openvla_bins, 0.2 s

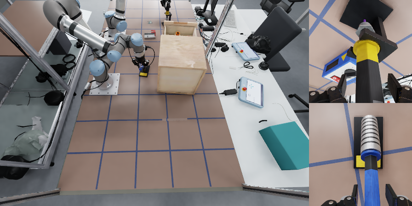R -111 -311 1137, 0 34 94, 99 13 -5, 45. L 157 -1106 1530, 40 75 53, 70 -62 36, 64. Camera 996, 2 -48 -88

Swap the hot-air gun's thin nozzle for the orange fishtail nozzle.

129 116 107 129 128 128 118 128 128 128 128 128 128 67
